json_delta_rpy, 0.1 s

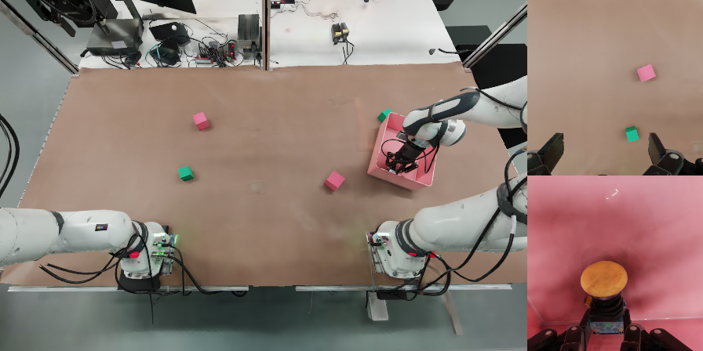R 294 -583 30, -42 21 -88, -43 -90 -1, 32. L 503 491 555, 6 2 -100, 7 -100 -1, 85. Camera -52 20 935, 35 1 -94, 0 -100 -1

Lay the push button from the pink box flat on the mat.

{"right": {"position": {"x": 4.4, "y": -1.8, "z": 13.7}, "grip": 0.00}}
